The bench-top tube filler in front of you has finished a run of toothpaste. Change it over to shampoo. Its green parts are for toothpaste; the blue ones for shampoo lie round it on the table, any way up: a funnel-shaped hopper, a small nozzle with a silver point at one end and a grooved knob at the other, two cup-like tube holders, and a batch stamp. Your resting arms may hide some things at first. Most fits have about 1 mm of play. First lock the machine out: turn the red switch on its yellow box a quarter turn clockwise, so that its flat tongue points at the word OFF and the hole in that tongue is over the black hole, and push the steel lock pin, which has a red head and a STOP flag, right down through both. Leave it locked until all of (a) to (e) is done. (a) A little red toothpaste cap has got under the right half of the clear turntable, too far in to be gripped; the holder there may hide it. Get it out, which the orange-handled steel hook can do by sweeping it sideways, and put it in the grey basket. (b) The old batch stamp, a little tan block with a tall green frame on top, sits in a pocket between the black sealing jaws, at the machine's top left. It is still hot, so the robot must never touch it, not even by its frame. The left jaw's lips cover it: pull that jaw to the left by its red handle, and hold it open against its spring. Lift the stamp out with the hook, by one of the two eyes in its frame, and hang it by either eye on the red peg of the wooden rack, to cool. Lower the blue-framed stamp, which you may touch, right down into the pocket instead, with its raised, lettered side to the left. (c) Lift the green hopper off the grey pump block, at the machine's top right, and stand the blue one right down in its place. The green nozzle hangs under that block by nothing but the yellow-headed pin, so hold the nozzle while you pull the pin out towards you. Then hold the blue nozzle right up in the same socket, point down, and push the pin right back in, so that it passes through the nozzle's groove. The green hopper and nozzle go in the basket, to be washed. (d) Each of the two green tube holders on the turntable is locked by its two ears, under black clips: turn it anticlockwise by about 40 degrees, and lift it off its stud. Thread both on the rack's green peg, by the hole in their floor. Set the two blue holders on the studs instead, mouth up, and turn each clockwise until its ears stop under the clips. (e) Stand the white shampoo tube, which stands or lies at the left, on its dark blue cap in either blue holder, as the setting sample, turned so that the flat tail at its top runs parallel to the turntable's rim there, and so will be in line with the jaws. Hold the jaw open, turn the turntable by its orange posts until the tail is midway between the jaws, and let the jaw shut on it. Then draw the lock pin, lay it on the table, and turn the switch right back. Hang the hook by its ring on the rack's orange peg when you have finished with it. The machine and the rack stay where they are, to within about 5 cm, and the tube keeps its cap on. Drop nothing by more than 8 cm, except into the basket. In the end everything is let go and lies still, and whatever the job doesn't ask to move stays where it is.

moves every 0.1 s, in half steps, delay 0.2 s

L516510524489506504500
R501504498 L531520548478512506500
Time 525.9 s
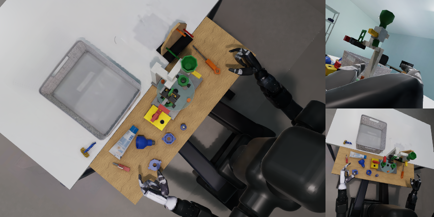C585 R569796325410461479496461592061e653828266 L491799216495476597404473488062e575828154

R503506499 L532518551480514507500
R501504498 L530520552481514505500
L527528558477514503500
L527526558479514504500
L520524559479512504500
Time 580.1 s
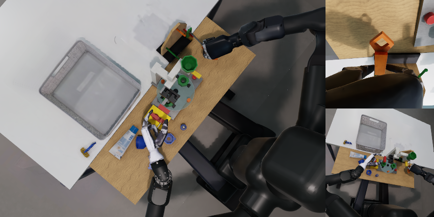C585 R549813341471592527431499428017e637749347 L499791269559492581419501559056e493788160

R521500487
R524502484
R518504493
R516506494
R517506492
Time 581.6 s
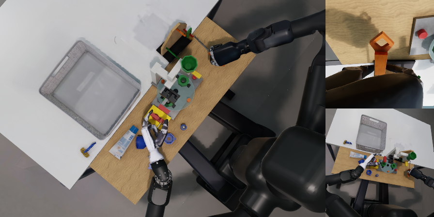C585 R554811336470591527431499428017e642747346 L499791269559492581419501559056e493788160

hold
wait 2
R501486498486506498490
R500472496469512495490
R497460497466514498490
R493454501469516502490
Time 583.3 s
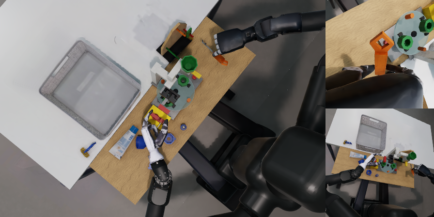C585 R555793330471589465413460472017e648741344 L499791269559492581419501559056e493788160

R499482493466520503490
R499488491466520503490
R497492492466522503490
R497496492466522503490
R497502492466522503490
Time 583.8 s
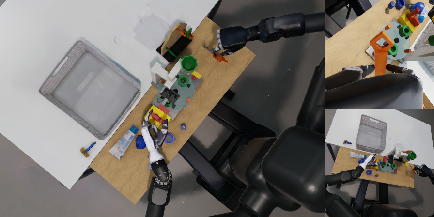C585 R554788328461574446412453500017e650741343 L499791269559492581419501559056e493788160

R497506492467520501490
R495510496466522498490
R492510499466522498490
R489512500468522499490
R488512502468524497490
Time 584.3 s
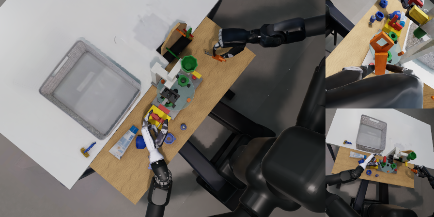C585 R553788328448556436415457531017e651743343 L499791269559492581419501559056e493788160

R489514506468524497490
R487512510469524495490
R483512514472526494490
R480508515474526495490
R478506516472526494490
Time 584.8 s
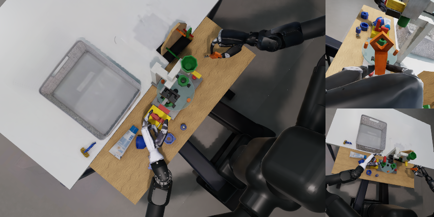C585 R551791331435541436424472559017e649746344 L499791269559492581419501559056e493788160

R477506518475526493490
R476506520477528492490
R473502521477528492490e477514508
R472500520480528491490
R471502522480530491490
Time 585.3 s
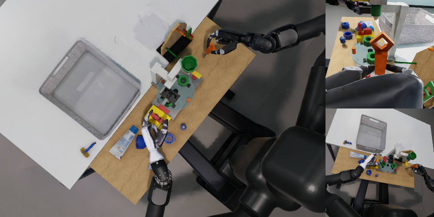C585 R547794338422533446442495581017e645748345 L499791269559492581419501559056e493788160

R469504517482528490490
R465500515484528491490
R462498512483530493490e440488509
R462498512484530491490e433482508
R457492508488530493490
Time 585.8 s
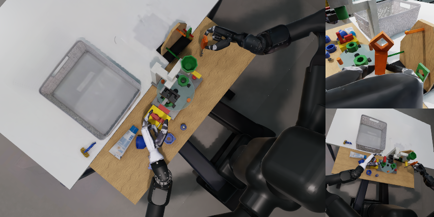C585 R542798344413535465469516594017e636750347 L499791269559492581419501559056e493788160

R456488507490530493490
R460500496488530493490
R462504492489532491490e408460495
R461504485488532493490e382406482
R456488485494530493490
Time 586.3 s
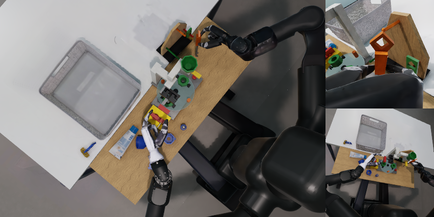C585 R537802346410541488502531595017e620745346 L499791269559492581419501559056e493788160

R447466481498528495490
R448472473496526494490
R456478470496524494490
R465484470498522495490e416450448
R472488475500518496490e432462455
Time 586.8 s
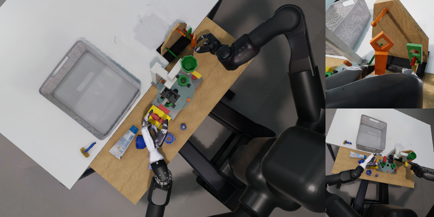C585 R533804342414550510533540586017e596729340 L499791269559492581419501559056e493788160

R470490485501508498490
R471492496500504500490
R480498502498504499490
R481500503498504499490e477488482
R484502502498504499490e476488481
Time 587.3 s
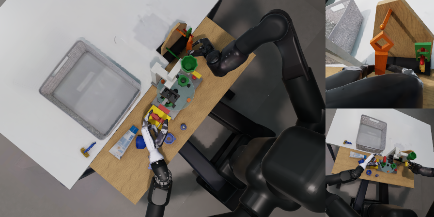C585 R528803340417553518543539581017e586724333 L499791269559492581419501559056e493788160

R486496503
R490494498
R496496498
R496498498
hold
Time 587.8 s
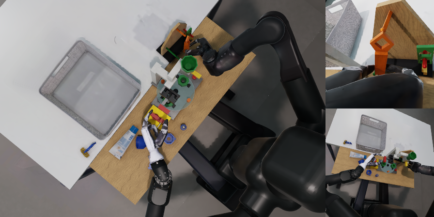C585 R527803341418554519544540580017e583723331 L499791269559492581419501559056e493788160

hold
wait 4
R497494507504500500490
R495490515509500499490
R491494516507500499490
R488500512
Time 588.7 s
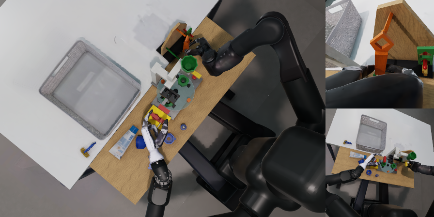C585 R526803342418553520545538581017e582723330 L499791269559492581419501559056e493788160

R487502510
R492504508
R496504505
R499504502
hold
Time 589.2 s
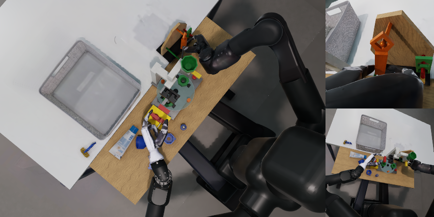C585 R524802344418553521545537581017e581723330 L499791269559492581419501559056e493788160

hold
R493504506
R489504510
R487504510
R490506509
R490506509
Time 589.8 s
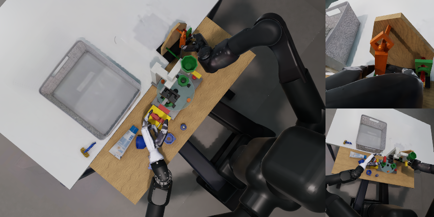C585 R522802345418553521545537581017e581723330 L499791269559492581419501559056e493788160

R489506510
R492504508
R497504503
hold
hold
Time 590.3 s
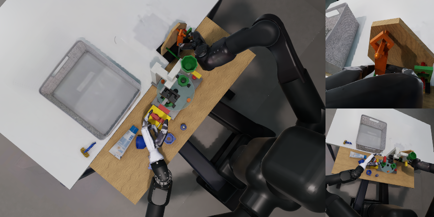C585 R520803347418553522545537581017e580725329 L499791269559492581419501559056e493788160

hold
hold
R500500500499498502526
R500500500499498502526
R502500501500500500518
R502500501500500500506
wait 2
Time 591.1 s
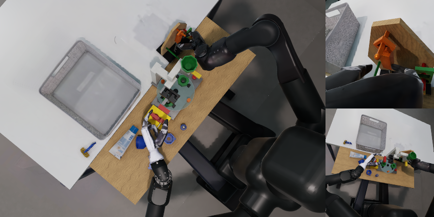C585 R520803347418553521544537582034e580725330 L499791269559492581419501559057e493788160

hold
R523494482
R544490464
R548472469496490498505
R538454482492480499505
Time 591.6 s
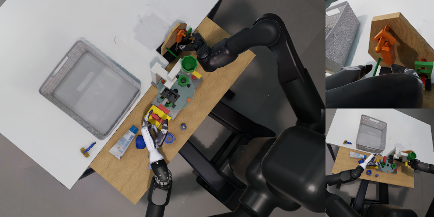C585 R524804343418553520545537581034e583723331 L499791269559492581419501559057e493788160

R529440504489472500500
R523434517489468500500
R523438523493468501500e577450507
R520444524496468505500e570458504
R521460516502468505500
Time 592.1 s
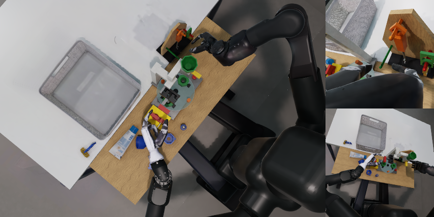C585 R531794341418557492522544587035e597714334 L499791269559492581419501559057e493788160

R524472510506468507500
R530498500506466507500
R537512496505468509500
R545530487504470511500
R549544482506470511500
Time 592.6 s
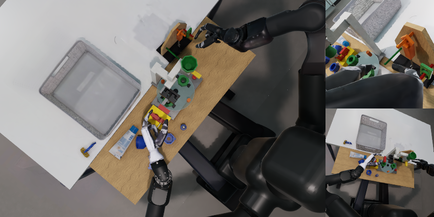C585 R535788341422553468488538592035e610712337 L499791269559492581419501559057e493788160

R550558474503472512500
R549566471501476513500
R541558476499486508500
R531562474502488505500e521562522
R521566467507482509500e511574524
